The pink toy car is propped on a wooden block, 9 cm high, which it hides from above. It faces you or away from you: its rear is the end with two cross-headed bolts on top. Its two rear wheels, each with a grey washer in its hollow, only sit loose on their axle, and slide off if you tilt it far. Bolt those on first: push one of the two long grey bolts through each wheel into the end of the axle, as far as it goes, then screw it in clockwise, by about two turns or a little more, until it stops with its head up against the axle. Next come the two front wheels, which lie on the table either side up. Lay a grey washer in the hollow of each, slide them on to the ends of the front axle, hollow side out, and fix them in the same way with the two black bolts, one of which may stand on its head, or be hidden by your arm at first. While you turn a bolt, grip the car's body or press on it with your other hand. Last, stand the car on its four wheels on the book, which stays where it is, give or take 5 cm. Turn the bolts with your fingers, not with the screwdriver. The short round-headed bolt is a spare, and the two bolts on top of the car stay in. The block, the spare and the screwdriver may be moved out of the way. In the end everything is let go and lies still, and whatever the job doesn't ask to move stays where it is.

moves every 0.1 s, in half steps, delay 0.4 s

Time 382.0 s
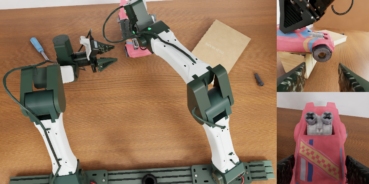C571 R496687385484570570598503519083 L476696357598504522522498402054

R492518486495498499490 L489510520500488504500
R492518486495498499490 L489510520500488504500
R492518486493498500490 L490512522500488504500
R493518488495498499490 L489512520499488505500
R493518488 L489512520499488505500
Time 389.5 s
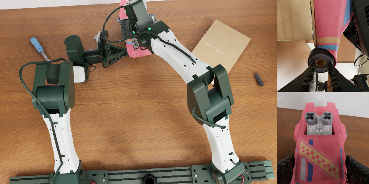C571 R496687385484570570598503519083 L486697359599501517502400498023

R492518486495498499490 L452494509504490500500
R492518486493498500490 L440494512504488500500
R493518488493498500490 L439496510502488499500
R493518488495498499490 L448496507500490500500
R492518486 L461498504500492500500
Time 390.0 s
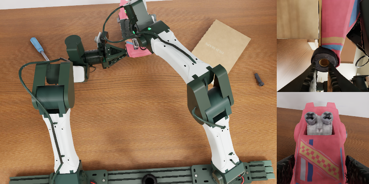C571 R496687385484570570598503519083 L485698359598502517502400500023

R493518488495498499490 L467496503502494499500
R492518486493498500490 L469494502504494500500
R492518486495498499490 L469498502500494500500
R493518488 L469502502497494499500
R492518486493498500490 L469500502500494500500
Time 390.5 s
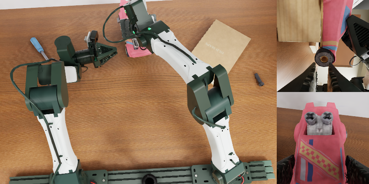C571 R496687385484570570598503519083 L476698361597502524502400500023

R492518486493498500490 L470498501503494501500
R493518488 L477498500
R492518486 L483498498
R493518488 L487498498
R492518486495498499490 L487498498
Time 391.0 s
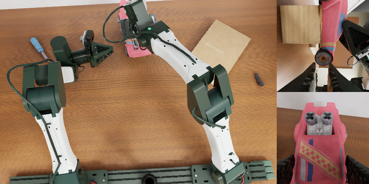C571 R496687385484570570598503519083 L472698362596502527502400500023

R492518486495498499490 L487498498
R492518486495498499490 L487498498
R493518488493498500490 L489498497
R492518486493498500490 L492498498
R493516488 L497498495
R493518488 L500498496
R493518488 L500496496
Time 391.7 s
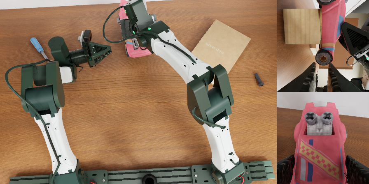C571 R496687385484570570598503519083 L470698362596502528502400499023

R492518486 L499494498
R493518488 L500494500
R493518488 L500494500
R492518486495498499490 L500494500
R492518486 L500494500
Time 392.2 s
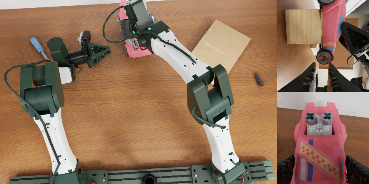C571 R496687385484570570598503519083 L470698362596502529502400500023

R492518486495498499490 L501492502
R493518488495498499490 L501494502
R493518488493498500490
R492518486495498499490
R492518486495498499490
R497506490496498500506
R499494494498498501500
R499492494498498501508
R499492494
R499490494499498503514
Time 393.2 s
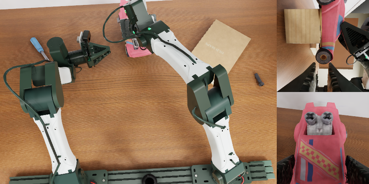C571 R496687385484570570598503519083 L470697362596502529502400499023

R498490492
R497484495
R496474500505498501495
R496466500505498501500
R496460500506498503500
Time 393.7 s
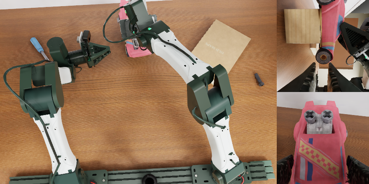C571 R496688384484571569598503519090 L470697362596502529502400499023

R496450500509498504514
R496440500509498504500
R496422498513498506500
R496400498517498509500
R498374497522498510500
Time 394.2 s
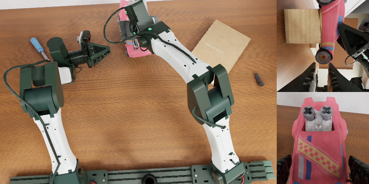C571 R496689384484572568598504519093 L470697362596502529502400499023

R498348497528498512500
R500350500529498511500
R501354506531500510500
R507346508533502509500
R508356509534502506500
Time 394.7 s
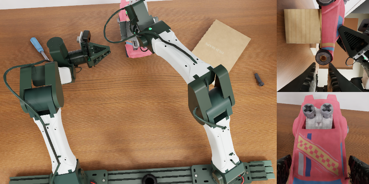C571 R497688382483573566598505519093 L470697362596502529502400499023

R512342509536502507500
R510346510535502505500
R509354511534502506500
R539368519530504499500
R567376528528504493500
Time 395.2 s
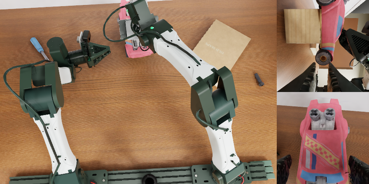C571 R496684381480573566598509520093 L470697362596502529502400499023

R559374526529504495500
R568372530530504492500
R573384527525502488500
R585394527523500484500
R595398533524502482500
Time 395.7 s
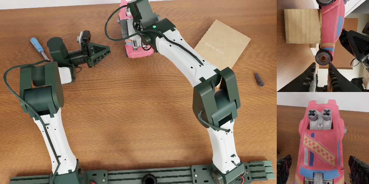C571 R499683381480573565598509520093 L470697362596502529502400499023

R577394529526500485500
R577404525522500483500
R584414521519500480500
R601424523517500477500
R584422525519500480500
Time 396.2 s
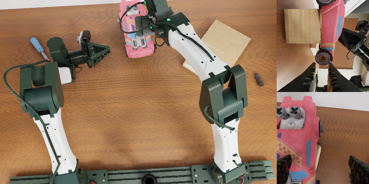C571 R512685384486577562598503517093 L470697362596502529502400499023

R580422523520498482500
R579426521517496481500
R589434518513496479500
R575426522517498481500
R576430521517496481491
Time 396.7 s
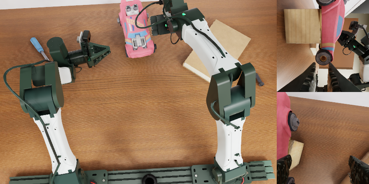C571 R527688385493581558599497516093 L470697362596502529502400499023

R579438517514496480491
R590446513509496479495
R579438517512496481500
R578440515512494481491
R579448512510492481491
